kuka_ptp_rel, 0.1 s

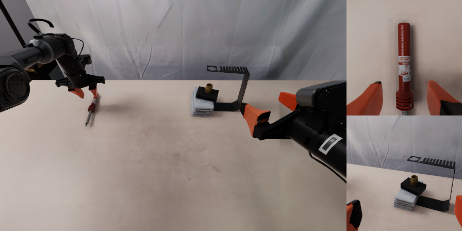R joints 15 46 -14 -14 -16 12, 264 -212 247, 93 30 -21, 31 -95 0, 99. L joints 0 138 -120 0 63 -3, 539 319 68, 25 3 -97, 11 -99 0, 46. Camera -15 -9 493, 71 -1 -71, -1 -100 0

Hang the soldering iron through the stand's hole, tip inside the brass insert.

R: GRIP(99.8)
L: PTP_REL {A1 0.00, A2 1.20, A3 0.19, A4 0.00, A5 -1.51, A6 -0.01}
L: GRIP(45.5)
